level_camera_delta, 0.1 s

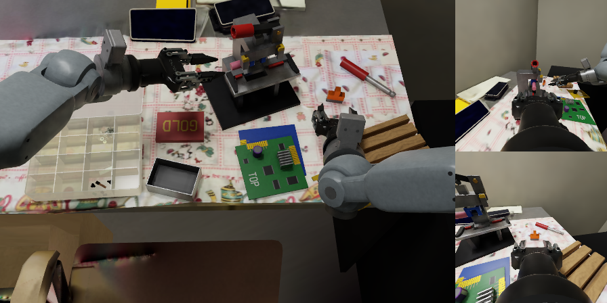R 242 834 558, 15 50 85, 99 0 -17, 60. L -23 729 589, 87 34 35, 38 0 -93, 39. Camera 876, 0 88 47, 100 0 0

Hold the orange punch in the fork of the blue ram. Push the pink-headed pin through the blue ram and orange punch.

R503500501500501500499 L500500500500500500499
